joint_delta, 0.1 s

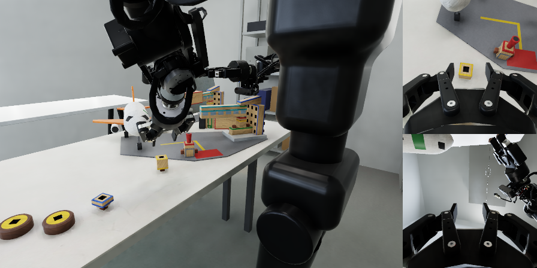R joints 40 -37 21 94 58 20 -22, 343 -3 268, 28 96 -4, -96 28 -1, 48. L joints -28 59 -13 -115 98 -2 25, 318 212 102, 60 -36 -72, -42 -90 9, 56. Camera -131 587 296, 62 -73 -29, -77 -64 0

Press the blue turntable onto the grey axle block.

R500500500500500500500499 L510542490487447500519501
